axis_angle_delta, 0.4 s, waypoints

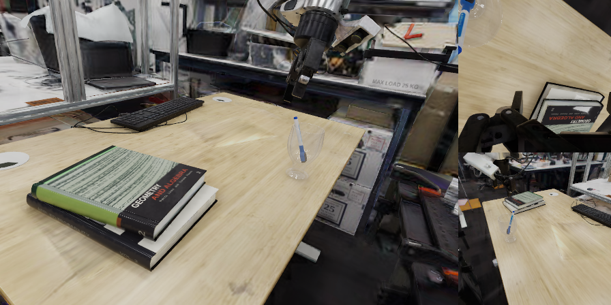R 448 -4 220, 5 38 -92, -38 86 34, 87. Camera 332 553 346, 36 -83 -43, -89 -44 11

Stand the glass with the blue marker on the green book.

position: -5.4 -5.9 -1.5; rotation: -0.87 -0.30 0.38 15.1; gripper: 8.7
